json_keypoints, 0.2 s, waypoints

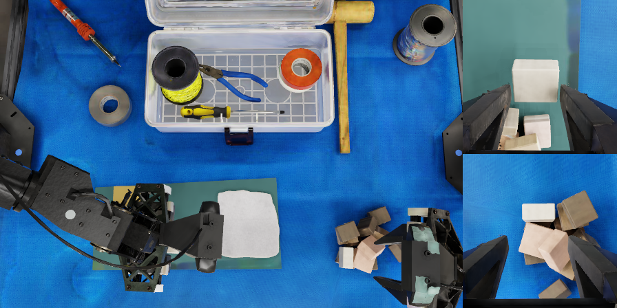R -179 -217 105, 4 56 -83, 100 -6 1, 45. L -155 117 66, -7 -15 -99, -100 3 7, 33. Camera -159 6 785, 20 1 -98, 1 -100 -1
{"right": {"points": [-184.0, -283.6, 204.3, -211.6, -214.7, 104.6, -146.9, -218.6, 105.1]}, "left": {"points": [-146.4, 135.5, 183.9, -181.7, 118.3, 67.5, -128.9, 116.7, 63.8]}}

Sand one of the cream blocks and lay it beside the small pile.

{"right": {"points": [-187.0, -279.6, 194.6, -213.3, -209.8, 95.3, -149.2, -213.9, 96.2]}, "left": {"points": [-154.8, 134.5, 185.5, -166.9, 132.8, 65.7, -146.9, 133.4, 65.3]}}
